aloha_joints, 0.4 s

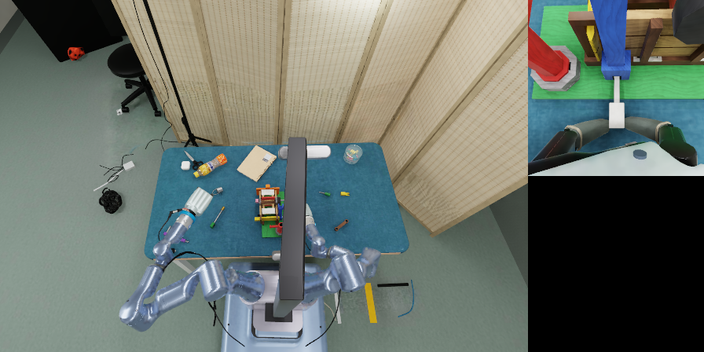R joints 20 -114 41 -97 149 -51 103, 380 -90 25, -5 49 -87, 100 3 -4, 14, tips -6 78 131, -4 117 138, -12 86 85, -30 86 81, -49 91 78. L joints 24 -68 -85 -121 13 -12 121, 351 317 270, 33 5 -94, 82 -51 26, 23, tips -8 71 134, -6 119 141, 5 86 85, 23 87 81, 41 93 78. Camera -154 43 1403, 49 1 -87, -1 -100 -1
[0.421, -1.185, -1.475, -2.114, 0.234, -0.206, 2.117, 0.23, -0.008, 0.071, 0.134, -0.006, 0.119, 0.141, 0.005, 0.086, 0.085, 0.023, 0.087, 0.081, 0.041, 0.093, 0.078, 0.346, -1.987, 0.714, -1.702, 2.593, -0.892, 1.794, 0.14, -0.006, 0.078, 0.131, -0.004, 0.117, 0.138, -0.012, 0.086, 0.085, -0.030, 0.086, 0.081, -0.049, 0.091, 0.078]

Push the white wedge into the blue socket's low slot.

[0.421, -1.185, -1.475, -2.114, 0.234, -0.206, 2.117, 0.27, -0.008, 0.072, 0.134, -0.006, 0.118, 0.141, 0.005, 0.086, 0.085, 0.023, 0.087, 0.081, 0.041, 0.093, 0.078, 0.346, -2.018, 0.707, -1.683, 2.558, -0.893, 1.808, 0.00, -0.006, 0.078, 0.131, -0.004, 0.116, 0.138, -0.012, 0.086, 0.085, -0.030, 0.086, 0.081, -0.049, 0.091, 0.078]
